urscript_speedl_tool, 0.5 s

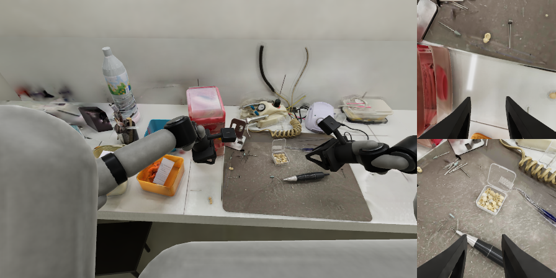R 328 506 422, -42 71 56, 79 -1 61, 35. L 4 547 444, 33 93 16, 14 12 -98, 35. Base. Camera 647, 0 72 70, 100 1 0

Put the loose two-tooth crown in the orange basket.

speedl(in_tool([0.000, -0.002, 0.000, 0.02, 0.01, 0.00]), a=5) # right
rq_move(154) # right
speedl(in_tool([0.057, -0.010, 0.068, -0.09, -0.11, 0.22]), a=5) # left
rq_move(157) # left
set_base([0.000, 0.000, 0.000])
